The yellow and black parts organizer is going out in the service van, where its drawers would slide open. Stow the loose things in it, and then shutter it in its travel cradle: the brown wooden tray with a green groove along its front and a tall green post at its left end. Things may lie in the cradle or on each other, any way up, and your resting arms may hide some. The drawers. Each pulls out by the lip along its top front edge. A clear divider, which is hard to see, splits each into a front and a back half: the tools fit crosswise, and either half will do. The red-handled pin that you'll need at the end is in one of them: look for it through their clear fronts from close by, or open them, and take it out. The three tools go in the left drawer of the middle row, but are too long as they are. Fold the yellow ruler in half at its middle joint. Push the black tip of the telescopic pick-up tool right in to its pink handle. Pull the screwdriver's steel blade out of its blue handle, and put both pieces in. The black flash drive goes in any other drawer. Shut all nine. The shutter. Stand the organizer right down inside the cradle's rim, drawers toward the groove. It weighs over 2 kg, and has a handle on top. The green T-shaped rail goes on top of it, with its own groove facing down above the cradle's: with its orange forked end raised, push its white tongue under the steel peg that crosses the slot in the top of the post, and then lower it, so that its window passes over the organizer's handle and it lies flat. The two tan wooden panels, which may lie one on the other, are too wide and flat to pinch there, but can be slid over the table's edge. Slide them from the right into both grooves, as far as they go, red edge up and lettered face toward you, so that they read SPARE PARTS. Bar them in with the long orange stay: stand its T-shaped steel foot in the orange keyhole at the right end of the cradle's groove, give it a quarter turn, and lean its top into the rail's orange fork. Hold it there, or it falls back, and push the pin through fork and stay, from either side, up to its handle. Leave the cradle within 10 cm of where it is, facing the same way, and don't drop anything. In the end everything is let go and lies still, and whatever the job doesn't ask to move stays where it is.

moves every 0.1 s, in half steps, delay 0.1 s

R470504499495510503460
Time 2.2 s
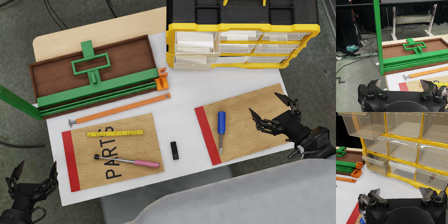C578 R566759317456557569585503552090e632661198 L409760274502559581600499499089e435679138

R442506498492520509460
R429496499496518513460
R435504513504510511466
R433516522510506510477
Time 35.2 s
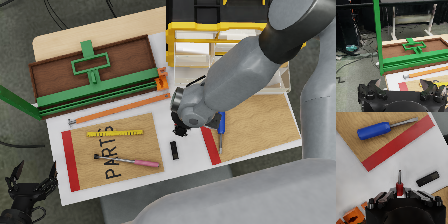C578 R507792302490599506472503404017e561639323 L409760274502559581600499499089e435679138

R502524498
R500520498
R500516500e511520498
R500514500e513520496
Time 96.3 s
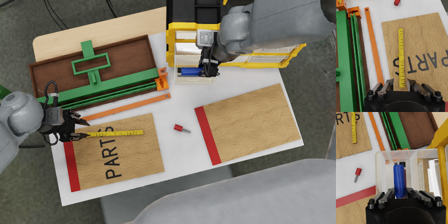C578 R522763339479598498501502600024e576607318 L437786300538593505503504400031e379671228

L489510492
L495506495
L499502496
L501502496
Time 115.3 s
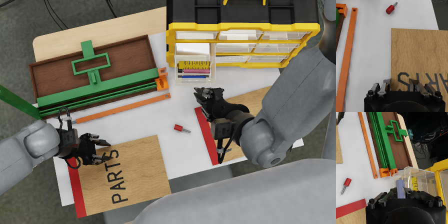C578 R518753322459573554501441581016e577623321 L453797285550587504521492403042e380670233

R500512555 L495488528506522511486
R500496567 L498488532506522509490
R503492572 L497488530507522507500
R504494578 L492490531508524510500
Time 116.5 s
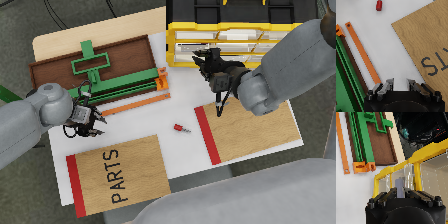C578 R517757351457573554500441580016e577617320 L449791303531595500475508404030e384665248

R502496513 L488486543510534514500
R501496508 L490486543510534514500
R502498490 L488486547512532514500
R501498474 L488486543512532514500
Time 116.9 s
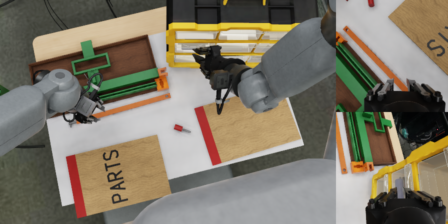C578 R517756353458572554500440580016e578617320 L447787314520598502448512416030e387662256

R518476471507494505518 L489488541510532514500e514494523
R533452475516488511518 L491488539510530514500e515496521
R543460489515494509513 L497492528506520509500
R541460489515494509500 L495490526506520509500
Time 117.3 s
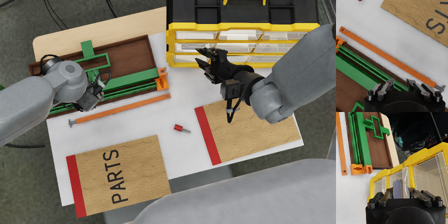C578 R520750348451565557499434575032e582616319 L445784322511599507430513430030e390660261

R540446491520490512500 L490490533508526512500
R542460491515494509500e565498475 L495490528506520509500
R542460491515494509500e577500467 L495492530506520509500
R544446492520492514500 L492490533508526512500
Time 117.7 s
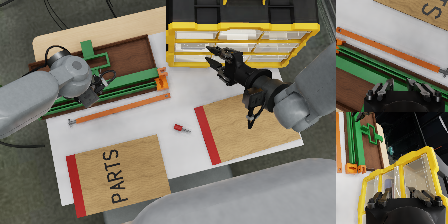C578 R526741346441554561499425566033e591615315 L444782328505599511419510442030e392657264

R541460495515496509500 L495490530506520509500
R543462498515494509500e566498461 L493492527506520509500
R540444495522490514500e585500448 L490492533510526512500e506496509
R546458502517498509500 L495492528506522509500e505498505
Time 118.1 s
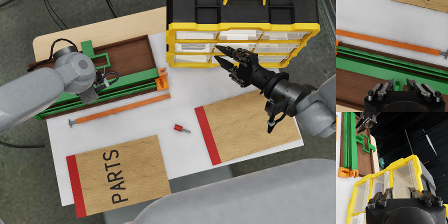C578 R532730343432540561501417556033e603615309 L442780334500599516410507458030e394655267

R544458502517496509500 L497492526507520507500
R540442501522488512500e570498441 L496488536510526510500
R542460504517494509500e575502434 L493490527506520509500
R544458528516498511500 L500496510501508504500
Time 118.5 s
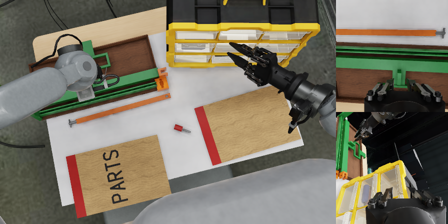C578 R539721342425527560504411545033e615615300 L441778340496597523404502473030e395654269

R540450536518494511500
R540454538517494507500e548504448
R532466548513494506500e551510444
R533464567513498506500
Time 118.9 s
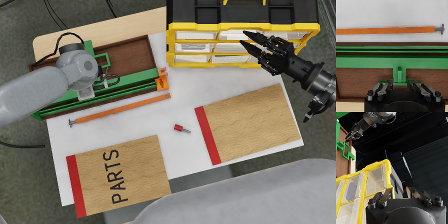C578 R545713347420516558508407536033e623616292 L441778341496597523403502475030e395653269

R526470568511498504500
R515482541508498503500e531520465
R510490532e536526460
R516484535505502505500
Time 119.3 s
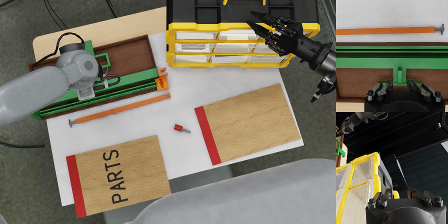C578 R549709357418510556510406532033e628619287 L441778341496597523403501475030e395653270

R512480537508500503500
R509492526
R509496520e516516480
R505496517e519520475
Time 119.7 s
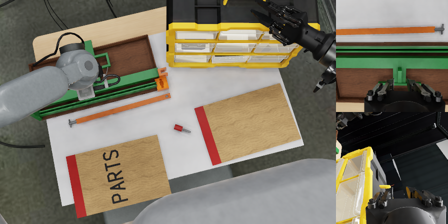C578 R551706362418508556511405529033e630621285 L441778341495597523403501475030e395653270

R509490518504502503500
R507492516
R506498513
R504498513502500500500
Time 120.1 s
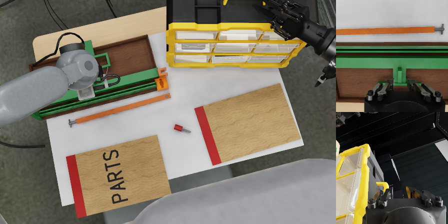C578 R552705365418506557512405528033e632623282 L441778341495597523403501475030e395653270

R504498511e505510497
R503502505e505510493
R504500501
hold
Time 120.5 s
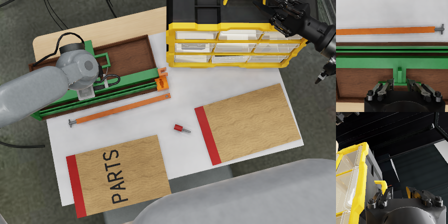C578 R552704367418505556512404527033e632624282 L441778341495597523403501475030e396654270

hold
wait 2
R501516506489504492500 L499530506
R502532513477508482500 L498560510
R500514512486506487500 L496552501
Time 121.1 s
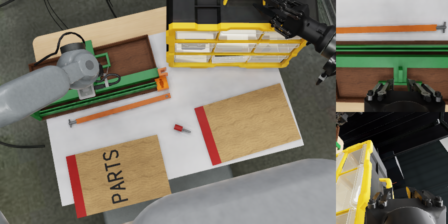C578 R553709367419514558508406533033e633623281 L441781342496597524403502476030e397655270

R496508513486506487500e513488472 L494532501
R499530514477510480500e508474479 L497522508
R491508519488508490500 L500520502
R479496516 L498514500
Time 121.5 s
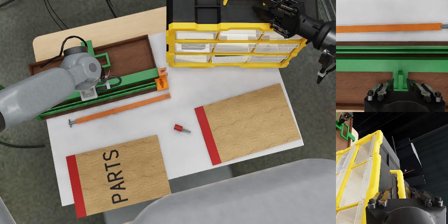C578 R553714370426531559499411545033e634619278 L441788343495597523403501475030e400659272

R474504520e501526506 L502508500500500500470
R469516523e492526521 L502504498500500500470
R478512522 L502502498500500500481
R479516515 L500502498500500500491
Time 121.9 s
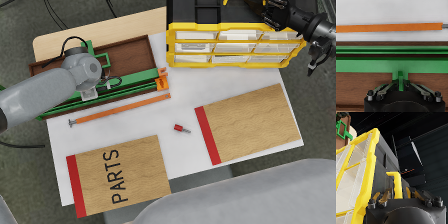C578 R548714374426531559499411545033e633621280 L441789343495597523403501475010e401660272

R486512510 L500502498500500500491
R490508508 L500502498500500500491
R497504506500500500467 L500494498
R499502504500500500467 L500486498
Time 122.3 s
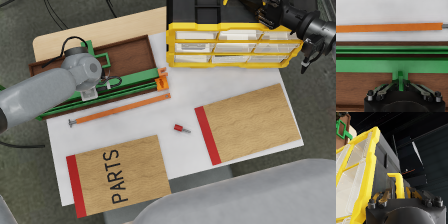C578 R545716376426532559499411546033e630621284 L441789343495597523403501475010e401660272

R502502502500500500478 L511460498500512498490
R502500502500500500480 L521436498500522498491
R502500502500500500480 L520444502502518498490
R502500502500500500479 L540468493502524500490e491490496
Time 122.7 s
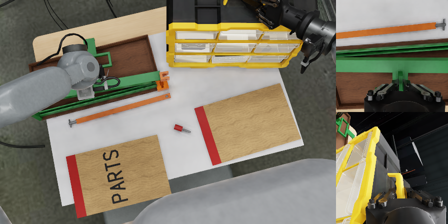C578 R545716376426531559499411546021e630621285 L443781342497597523401501484010e398655271

L556484482500534500490e498498500
L566488463498530498490
L556490451500522498490
L546492447500518498490
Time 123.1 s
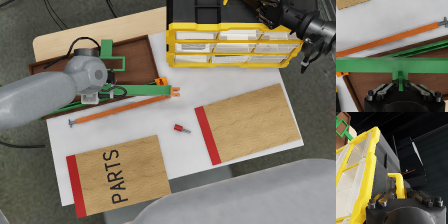C578 R545716376425531559499411546021e630621285 L453778337502597524400501504010e396653271

L533496439500510500490
L526496436
L527498428e479518472
L519500451e484516477
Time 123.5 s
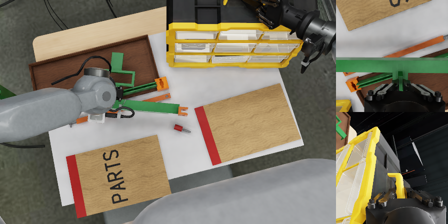C578 R545716376425531559499411546021e630621285 L459777325502597524400500510010e394653268

L517498450
L510496443502496498490
L514500423
L514500448
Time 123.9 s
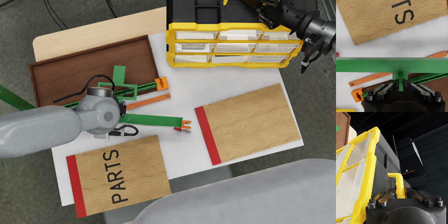C578 R545716376425531559499411546021e630621285 L461777314502597524400500508010e391656264

L505498452498496498490
L492498442500492498490
L493502428498492500490e475518457
L499500447e483516469
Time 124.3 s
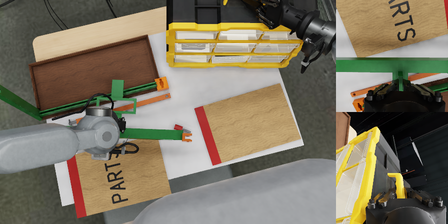C578 R545716376425531559499411546021e630621285 L460777302502597524400500505010e388657259

L501498462500494498490
L494496468502494498490
L492498464500494498490
L495498471
